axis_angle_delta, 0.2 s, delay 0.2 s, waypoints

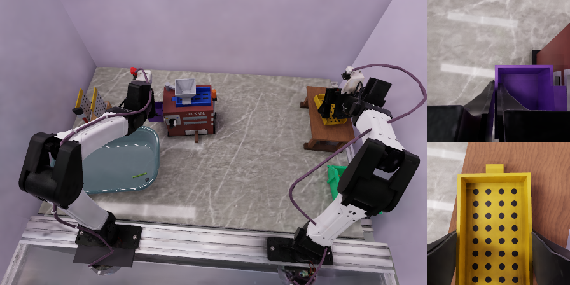R 475 -427 142, 78 16 -60, 18 -98 -2, 74. L 442 245 120, 81 15 -57, 15 -99 -4, 3. Camera -104 -37 849, 49 3 -87, 7 -100 1

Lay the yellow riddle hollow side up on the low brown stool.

right position: 0.9 -1.4 -1.0; rotation: -0.36 -0.55 -0.75 2.9; gripper: 3.4
left position: 0.9 -0.7 1.4; rotation: 0.06 -0.97 -0.24 3.0; gripper: 0.0
